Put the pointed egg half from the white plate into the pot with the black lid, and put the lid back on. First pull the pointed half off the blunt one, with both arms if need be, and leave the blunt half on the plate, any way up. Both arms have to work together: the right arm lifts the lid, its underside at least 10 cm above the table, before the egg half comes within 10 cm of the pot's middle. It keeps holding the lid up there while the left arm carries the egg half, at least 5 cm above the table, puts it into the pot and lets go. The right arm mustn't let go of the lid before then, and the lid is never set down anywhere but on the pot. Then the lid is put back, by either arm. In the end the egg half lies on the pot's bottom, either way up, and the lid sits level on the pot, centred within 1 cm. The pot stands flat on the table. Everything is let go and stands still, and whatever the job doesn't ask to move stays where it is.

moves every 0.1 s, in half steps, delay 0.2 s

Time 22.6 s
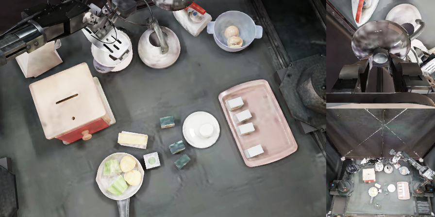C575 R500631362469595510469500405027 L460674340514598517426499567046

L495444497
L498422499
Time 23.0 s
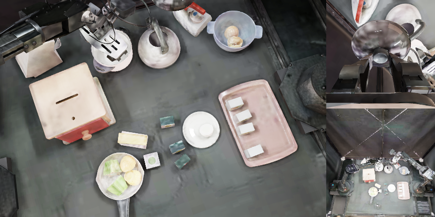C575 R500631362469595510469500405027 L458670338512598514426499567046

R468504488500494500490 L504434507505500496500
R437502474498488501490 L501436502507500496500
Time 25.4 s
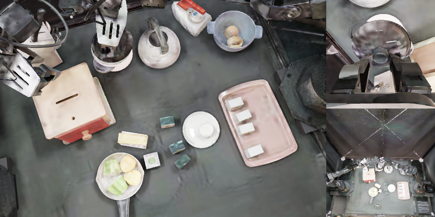C575 R459658341468595502495501400027 L433636312535584541424501565046

R499492498
R500492500
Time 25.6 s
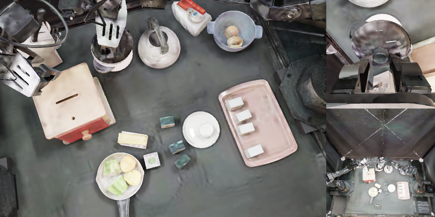C575 R459658340468595502495501400027 L433636312535584541424501565046

R498492501
R498492501
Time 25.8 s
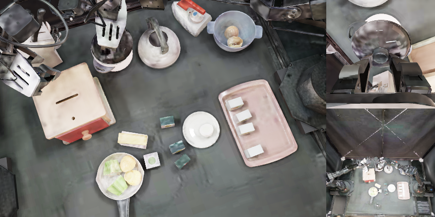C575 R459658340468595502495501400027 L433637312535584540424501565046

R500494500
R500494500
R500494500
R500494500
R500494500
R500496500
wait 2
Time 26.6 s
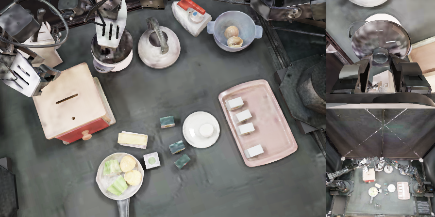C575 R459657340468595502495501400027 L433637312535584540424501565046

hold
R502506499
R504514499
R502518499
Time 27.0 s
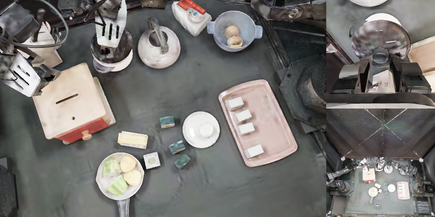C575 R459657340468595502495501400027 L433637312535584540424501565046

R500520500
R498516501
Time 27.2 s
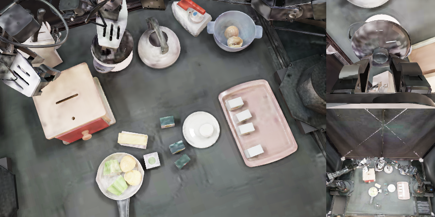C575 R459658340468595502495501400027 L433637312535584540424501565046

R496514501
R498512501499500498520
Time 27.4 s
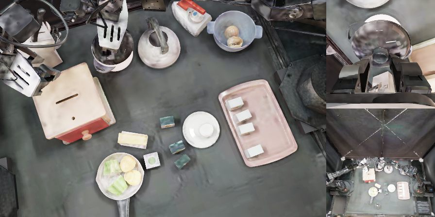C575 R459659340467594502495501400027 L433637312535584540424501565046

R498512501499500498520
R498512501499500498513
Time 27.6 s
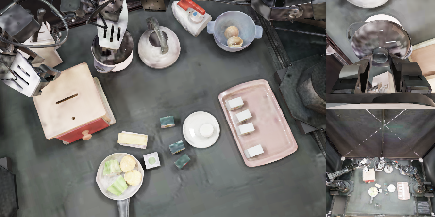C575 R459659340467594502495501400032 L433637312535584540424501565046

R498512501
R498512501
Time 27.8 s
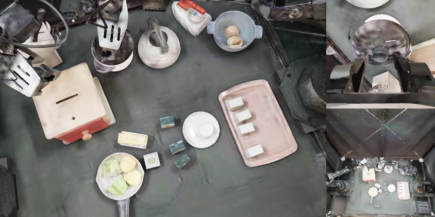C575 R459659340467595502495501400045 L433637312535584540424501565046

R498512501
R498510501
